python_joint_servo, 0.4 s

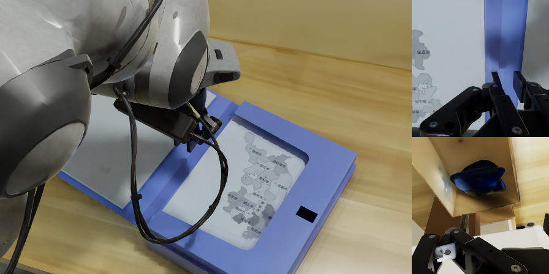R joints -4 -62 -8 -162 -3 126 -7, 347 -361 376, 45 2 -89, -1 100 1, 87. L joints -94 16 86 -149 -31 145 18, 432 272 95, 0 -1 -100, -2 100 -1, 22. Camera -78 -110 954, 50 33 -80, 55 -83 0
right.servo_j([-0.062, -1.086, -0.133, -2.824, -0.048, 2.199, -0.126])
right.gripper.move(0.087)
left.servo_j([-1.640, 0.284, 1.501, -2.596, -0.541, 2.535, 0.315])
left.gripper.move(0.022)

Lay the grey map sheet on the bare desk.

left.servo_j([-1.649, 0.292, 1.458, -2.584, -0.552, 2.535, 0.268])
